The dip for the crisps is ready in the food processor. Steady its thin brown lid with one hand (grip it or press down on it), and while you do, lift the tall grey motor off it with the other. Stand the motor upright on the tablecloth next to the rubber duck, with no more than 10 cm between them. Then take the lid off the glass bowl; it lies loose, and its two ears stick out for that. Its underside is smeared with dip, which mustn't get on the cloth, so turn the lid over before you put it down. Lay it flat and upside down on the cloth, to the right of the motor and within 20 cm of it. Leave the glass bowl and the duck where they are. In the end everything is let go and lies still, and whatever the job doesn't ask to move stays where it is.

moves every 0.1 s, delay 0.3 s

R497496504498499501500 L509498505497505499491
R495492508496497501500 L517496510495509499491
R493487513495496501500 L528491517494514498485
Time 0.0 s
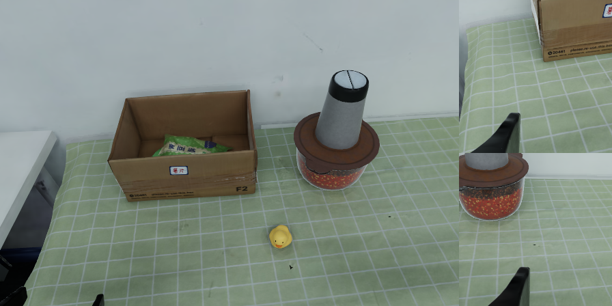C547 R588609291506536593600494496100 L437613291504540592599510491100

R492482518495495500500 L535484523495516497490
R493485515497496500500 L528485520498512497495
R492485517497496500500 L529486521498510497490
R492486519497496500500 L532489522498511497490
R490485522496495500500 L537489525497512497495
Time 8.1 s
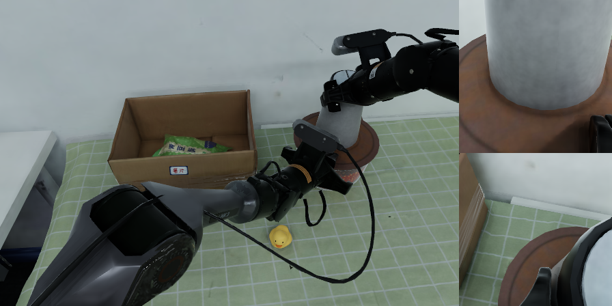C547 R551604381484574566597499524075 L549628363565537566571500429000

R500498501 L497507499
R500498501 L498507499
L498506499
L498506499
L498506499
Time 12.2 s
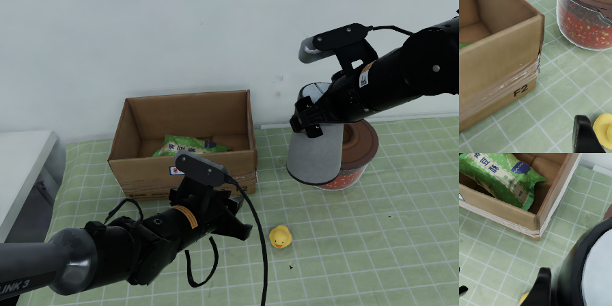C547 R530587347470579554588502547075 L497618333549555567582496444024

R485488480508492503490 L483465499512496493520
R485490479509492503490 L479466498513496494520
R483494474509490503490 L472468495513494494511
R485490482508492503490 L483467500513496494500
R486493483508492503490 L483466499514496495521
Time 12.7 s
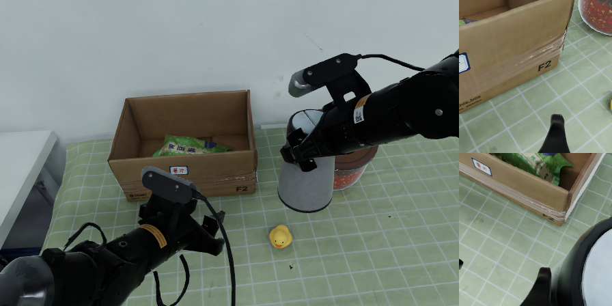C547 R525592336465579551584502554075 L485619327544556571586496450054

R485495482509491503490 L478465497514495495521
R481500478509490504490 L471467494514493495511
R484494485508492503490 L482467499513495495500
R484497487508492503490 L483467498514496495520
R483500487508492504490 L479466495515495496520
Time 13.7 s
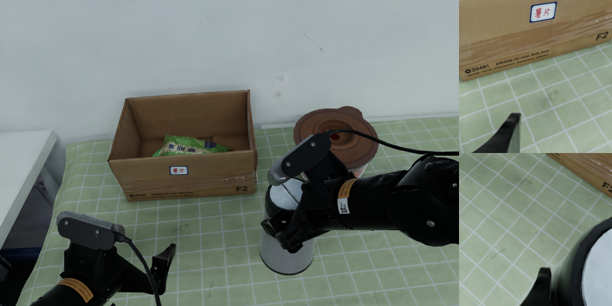C547 R515608317456578545572502569075 L459619314528553580594499467099

R480521487506492503490 L506470511512501496500
R482522489506493503490 L506469511512501496500
R484518493506493503490 L506473510510501497500
R487505498506495504490 L505480508508501498500
R488501501506496504490 L504489505504501499500
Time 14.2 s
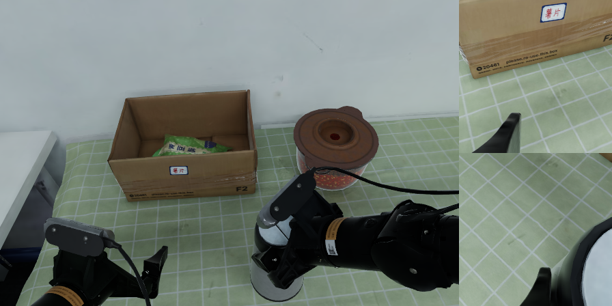C547 R511620310452577542567501574075 L458618313527551582595500469099

R489500503506497504490 L502495502
R490502503506497504490 L501498501
R491502502505497504490
R492497502505497503490
R492495503505497503490 L500502499
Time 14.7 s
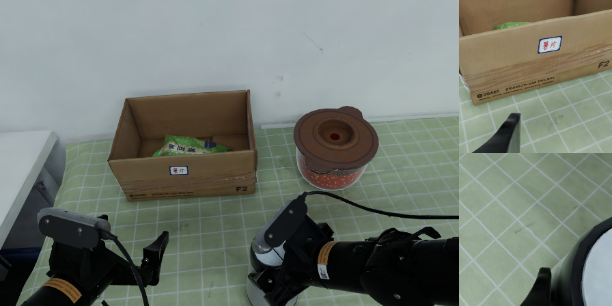C547 R510629308450577541565501576075 L459611316529543585595500468099

R491494503506497503490 L500502499
R491495504506497504490 L500502499
R492497503505497503490
R494499502504497502490
R495499501503497501490
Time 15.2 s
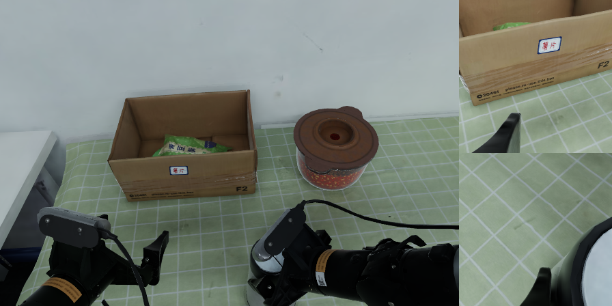C547 R509633308450576541565501576075 L459611316529544585595500468099

R496499500503497501490
R497499500502498501490
R498498499
R498498499
R498499499
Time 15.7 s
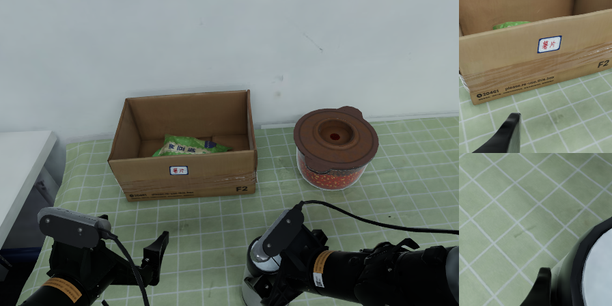C547 R508633309448574543564501577075 L459612316529544585595500468099

R498499499
R498499500
R499498500
R499498500501499500526
R499499500501499500526
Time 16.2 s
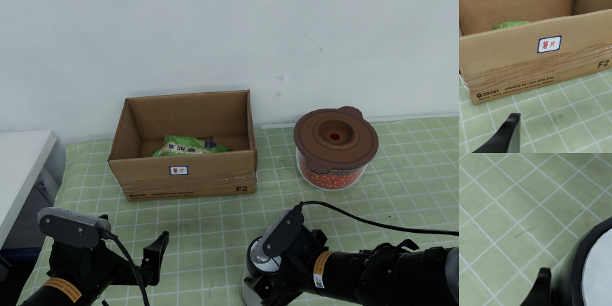C547 R508633308447573543563500577075 L459612316529544585595500468099

R499499500501500500522
R504506497498500497500
R506509495497500496500
R507509496497500496500
R505507496498499497500
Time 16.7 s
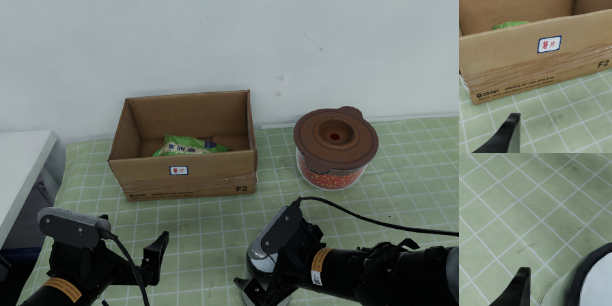C547 R506630310444569545563500578099 L459612316529544585595500468099

R511495492
R517484488
R524473481497504502500
R527468477495508505500
R522475481489516513500
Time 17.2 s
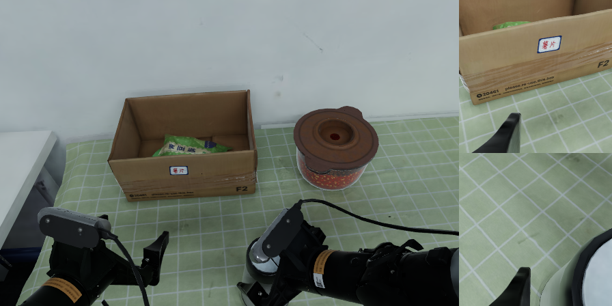C547 R508630308446572544562500578099 L459612316529544585595500468099

R513483486485522519500
R507492494483527523489
R504494502483530524489
R505496511485532525482
R508498517487533524488
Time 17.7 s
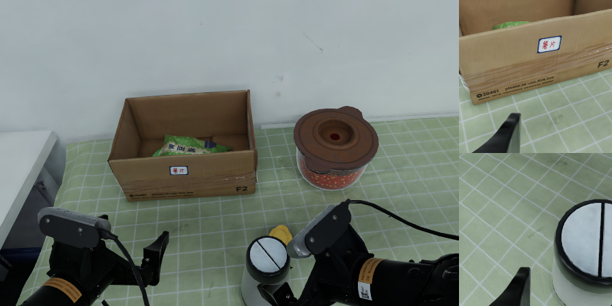C547 R515619301443569545573517566097 L459612316529544585595500468099

R512501524489534523482
R514505528490535522488
R518508535492536522482
R520509540494536521488
R522510548498536522482
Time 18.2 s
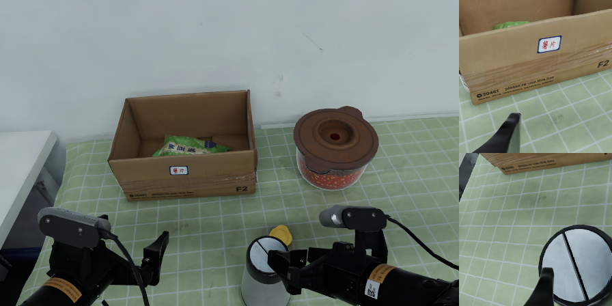C547 R518618306445560558582553523069 L459612316529544585595500468099

R523511555501536523488
R521509562504534526482
R520509564506533527488
R519510563507531529482
R518511560508529530487
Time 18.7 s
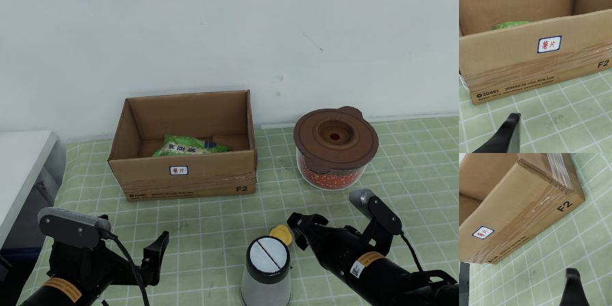C547 R524622323462550578564575483040 L459612316529544585595500468099

R520511555507529530493
R522510550507529530500
R517507532504521520500
R512503516503512511500
R508501505501505503500
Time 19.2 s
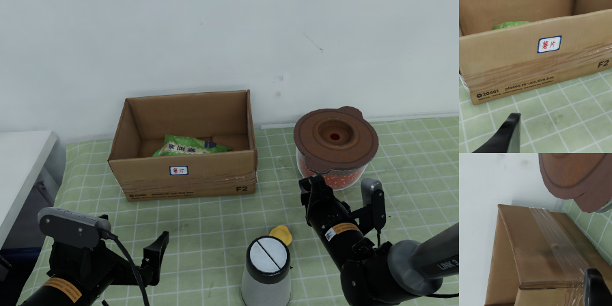C547 R530627347482532593519594471019 L459612316529544585595500468099

R505501503
R505501502
R505501502
R504501502
R503501502
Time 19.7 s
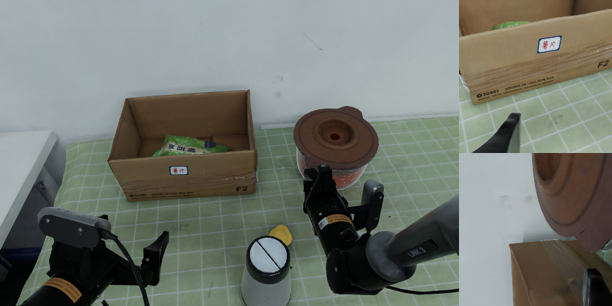C547 R533628352491528595503596472019 L459612316529544585595500468099

hold
hold
hold
hold
R502500506
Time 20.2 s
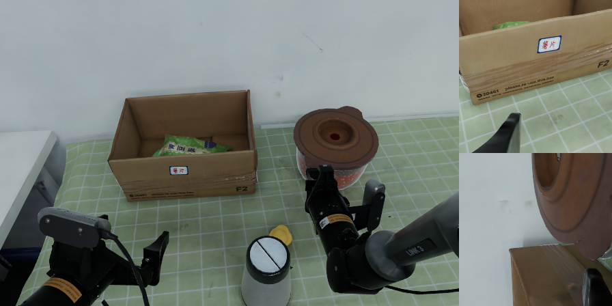C547 R534629353493528596503596472019 L459612316529544585595500468099

R503501510500499500500
R503501510
R500502509
R498503508
R498503508
R498503507
R499503507
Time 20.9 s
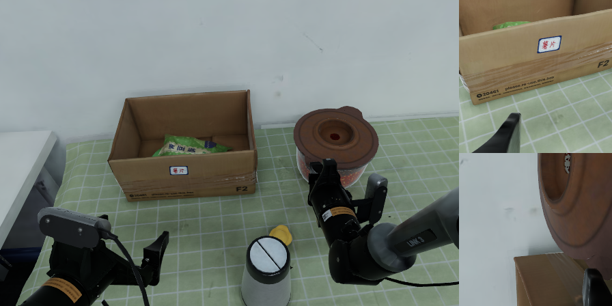C547 R536628357493526596502596474019 L459612316529544585595500468099

R499502507
R499501505
R498501503
R497501501500498499481
R497501501500498499481
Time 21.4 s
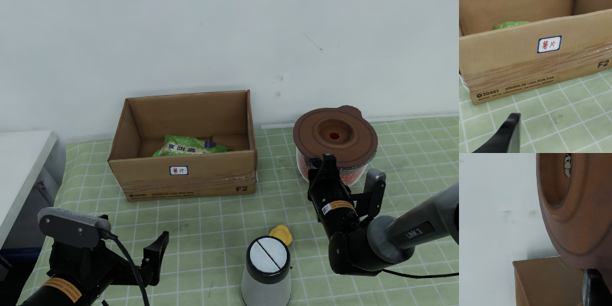C547 R537629360493527596501596473019 L459612316529544585595500468099

R497501501500498499494
R497505499498498499495
R497507498497498499495
R498508496496499499500
R499508496496499499496
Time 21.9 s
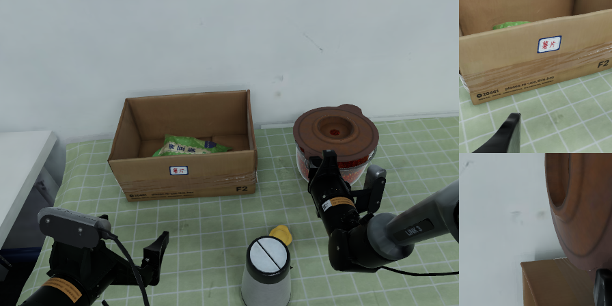C547 R537627361493524597501597476005 L459612316529544585595500468099

R499507497497499499496
R500507497497499499496
R499507497
R499506497
R500506497
R501506498
R501506498
R501505498
R500505499
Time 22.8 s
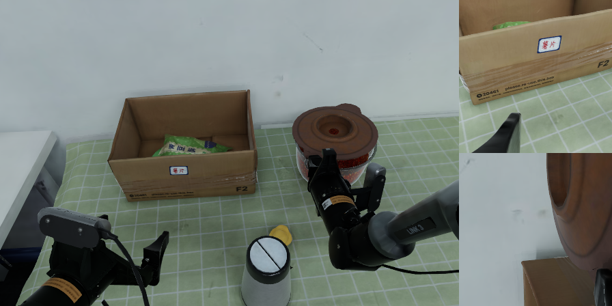C547 R536626362492524597502597476005 L459612316529544585595500468099

R500504499
R500504499
R500504499
R500503499
R500490500502500500496
R500477500505500500496
R502460498509499497496
R504444498514498494496
R511439493518493479496
R517440488520489465497
R522449482520486454500
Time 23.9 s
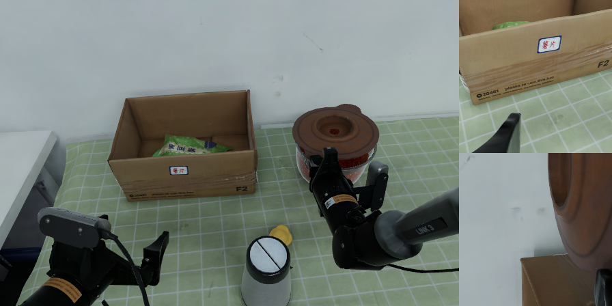C547 R537624360491526596505596474004 L459612316529544585595500468099

R523447485524484451500
R521447485527482451500
R519449484528480452499
R518451483529479453499
R517451484531477454499
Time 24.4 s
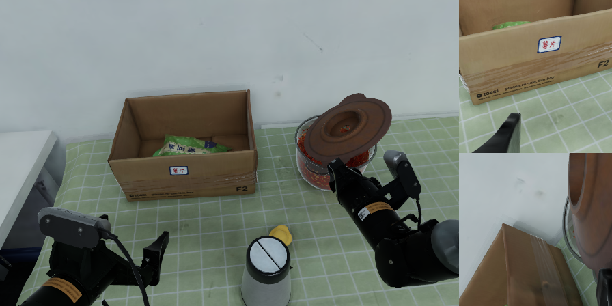C547 R544620350482530594560579486002 L459612316529544585595500468099

R516453485532475456499
R516457484532474457499
R515461484531474460499
R515463485530473462498
R516464486530474464498
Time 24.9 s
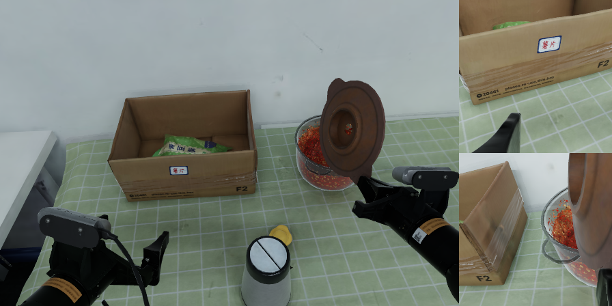C547 R554618339469532590594522525002 L459612316529544585595500468099

R517466486530473465498
R517467485531472464498
R517468484532471463499
R517471483533470462499
R517473483534469461499
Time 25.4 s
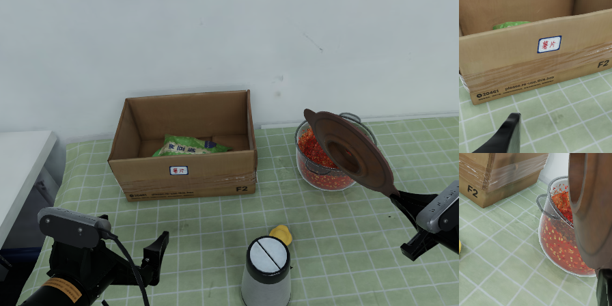C547 R565618329456536582574463556002 L459612316529544585595500468099

R512477484535467461499
R507480484535465462499
R499484488536465464498
R493488491536465467499
R487493495535467472499
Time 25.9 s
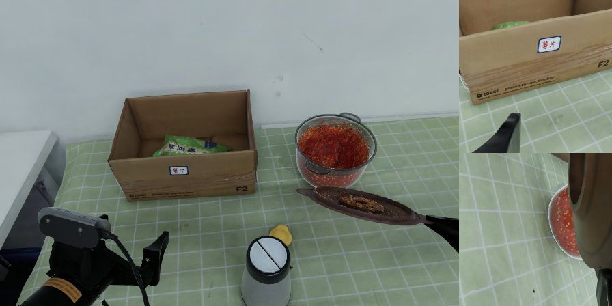C547 R576620320448546572511420559002 L459612316529544585595500468099

R485496499533470477499
R485500502527477485499
R486504503522483491499
R496507507517491496498
R506515506513493494498
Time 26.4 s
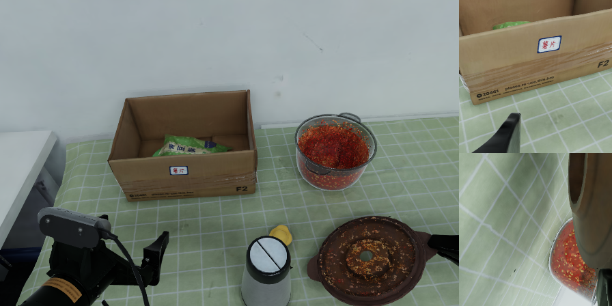C547 R576627314442551563450416521002 L459612316529544585595500468099

R513522507509496491514
R517527506508496489500
R516526508508497490500
R514517515510500495493
R512510520512502497493
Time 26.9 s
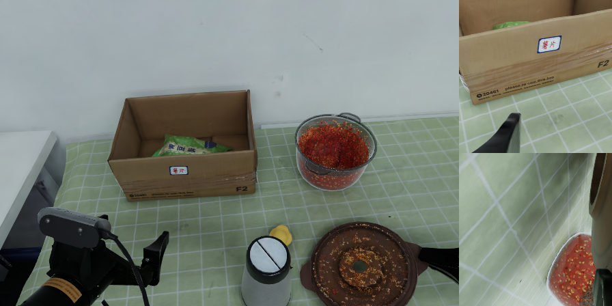C547 R576638312440552560439421508011 L459612316529544585595500468099

R511506521512503497500
R510500521512502498500
R509496522512502498500
R508491522511502499500
R508488522511502499500
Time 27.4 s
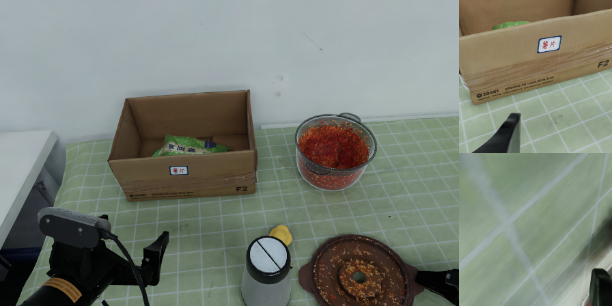C547 R579652309444560557431428507011 L459612316529544585595500468099

R508486522511503500500
R508486521511503501500
R507486521510503501500
R507485522511503501500
R505486519509503501500
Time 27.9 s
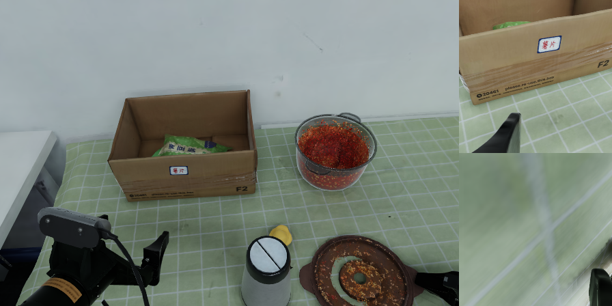C547 R580654310444560557430429506012 L459612316529544585595500468099

R503487515508502502500
R500489510506501502500
R499492505504501502500
R498494502
R498497501
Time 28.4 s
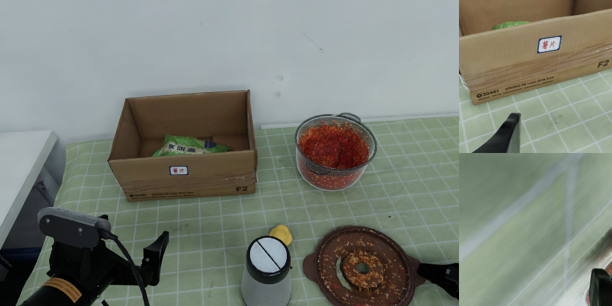C547 R582652314446557562429430504011 L459612316529544585595500468099

R498499499
hold
hold
hold
hold
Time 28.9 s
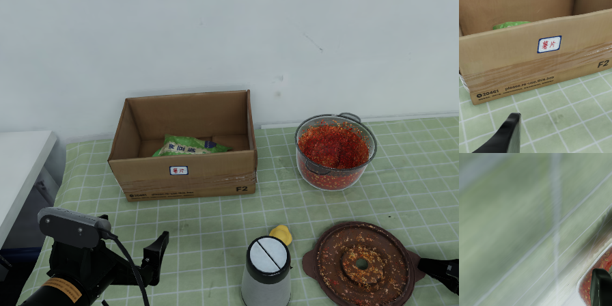C547 R582650315446554564430429501010 L459612316529544585595500468099

R499500499499499500516
R499500499499499500516
R500500499499499500510
hold
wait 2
R509499500
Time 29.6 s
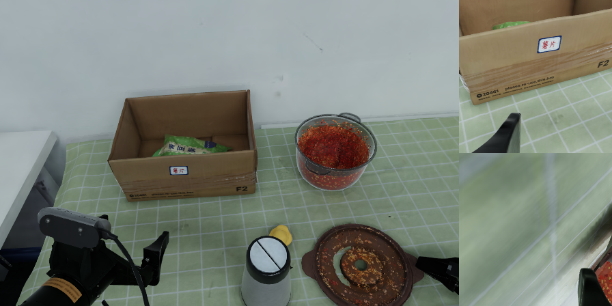C547 R582650315446554564430429501026 L459612316529544585595500468099

R517498501
R523488500500501500509
R525479500500501500509
R522463500502505498535
R518453499504508497531
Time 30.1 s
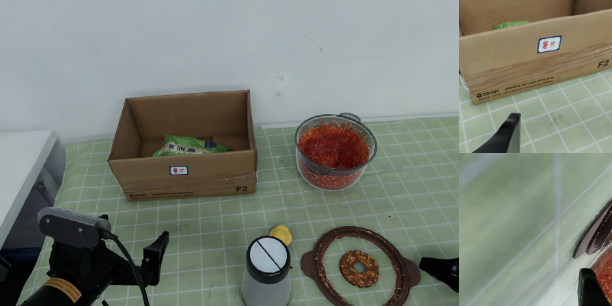C547 R584649315445554563430428501028 L459612316529544585595500468099

R513449499505510497540
R508451498506510499527
R503468498504507501515
R500484499502504502500
R500495499
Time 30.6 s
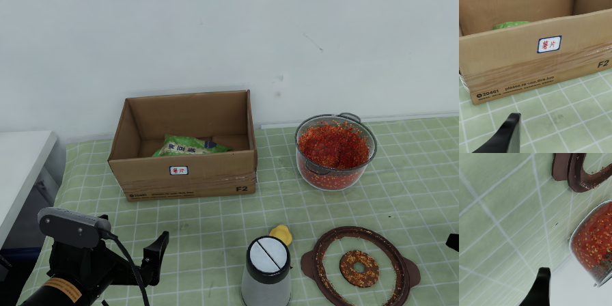C547 R593632315453553571427432503082 L459612316529544585595500468099

R500498500
hold
hold
hold
hold
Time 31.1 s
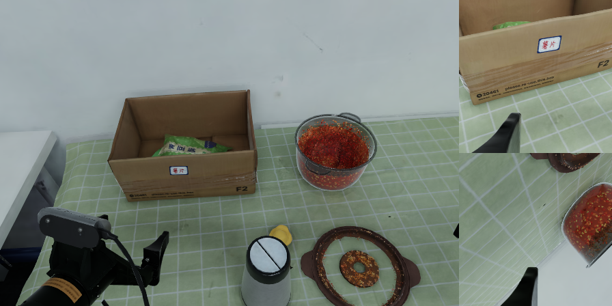C547 R593627315456552573427432504090 L459612316529544585595500468099

hold
hold
hold
hold
hold
hold
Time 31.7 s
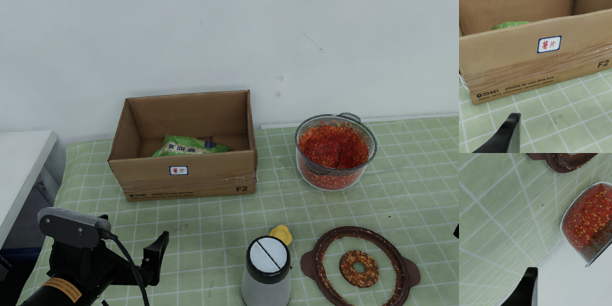C547 R593626315456551574428431504090 L459612316529544585595500468099

hold
hold
hold
hold
hold
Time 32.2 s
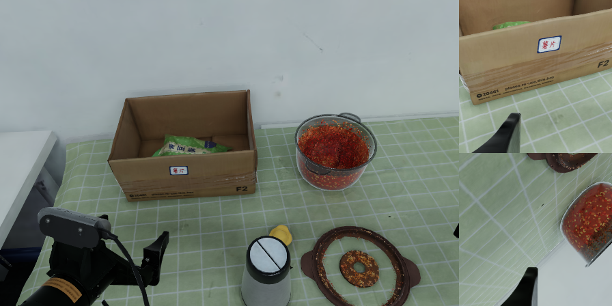C547 R593626315456551574428431504090 L459612316529544585595500468099

hold
hold
hold
hold
hold
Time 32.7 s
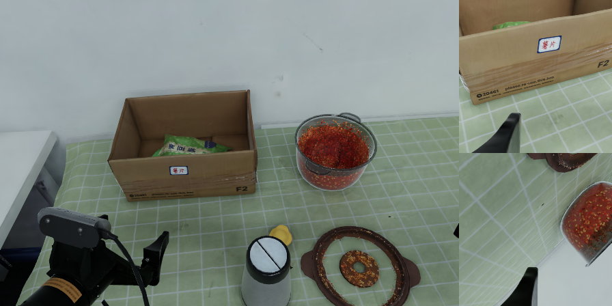C547 R593626315456551574428431504090 L459612316529544585595500468099

done
